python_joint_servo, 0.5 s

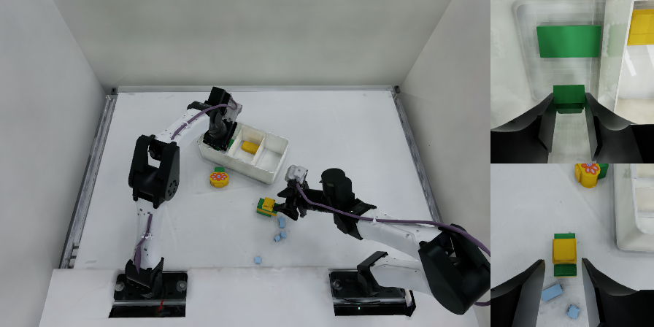R joints 33 68 21 22 -35 -15, 219 -60 104, 32 88 -36, 94 -35 0, 41. L joints -22 126 102 -43 1 3, 449 121 51, 34 -17 -92, -43 -90 0, 31. Camera -173 42 969, 52 -1 -86, -1 -100 0
right.servo_j([0.568, 1.187, 0.365, 0.376, -0.603, -0.266])
right.gripper.move(0.041)
left.servo_j([-0.388, 2.206, 1.779, -0.753, 0.018, 0.059])
left.gripper.move(0.031)

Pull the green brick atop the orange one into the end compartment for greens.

right.servo_j([0.601, 1.366, 0.336, 0.597, -0.572, -0.249])
right.gripper.move(0.055)
left.servo_j([-0.389, 2.197, 1.812, -0.793, 0.018, 0.059])
left.gripper.move(0.046)
